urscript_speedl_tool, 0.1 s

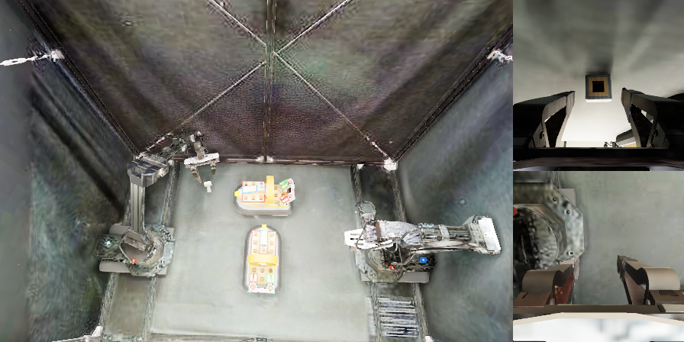R 358 1028 209, 0 100 -1, -100 0 3, 45. L -229 1192 544, 14 81 -57, 98 -2 21, 52. Camera 1228, 0 90 44, 100 0 0

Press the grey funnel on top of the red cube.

speedl(in_tool([0.000, 0.000, 0.000, 0.00, 0.00, 0.00]), a=5) # right
rq_move(36) # right
speedl(in_tool([0.002, 0.000, 0.005, 0.00, 0.00, 0.00]), a=5) # left
rq_move(0) # left
